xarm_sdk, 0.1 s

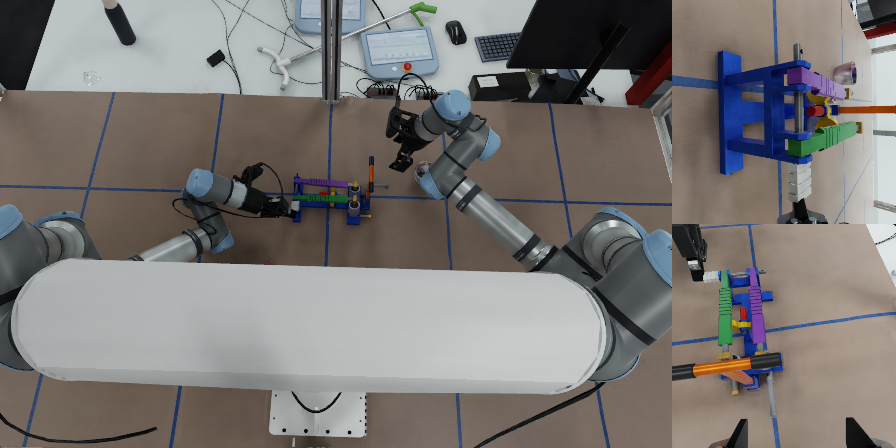R 625 -204 228, 10 35 -93, 98 -17 5, 87. L 484 99 102, -3 -81 -58, -2 -58 82, 0. Camera -153 -25 1505, 40 -1 -92, 2 -100 1
right.set_servo_cartesian([624.8, -203.8, 228.2, 177.2, -21.2, 81.3])
right.set_gripper_position(844)
left.set_servo_cartesian([483.7, 98.9, 101.8, 125.4, 0.3, -2.2])
left.set_gripper_position(0)

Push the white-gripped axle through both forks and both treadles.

right.set_servo_cartesian([635.5, -301.5, 163.6, 177.9, -28.7, 77.6])
right.set_gripper_position(848)
left.set_servo_cartesian([484.1, 99.0, 102.0, 125.4, 0.3, -2.2])
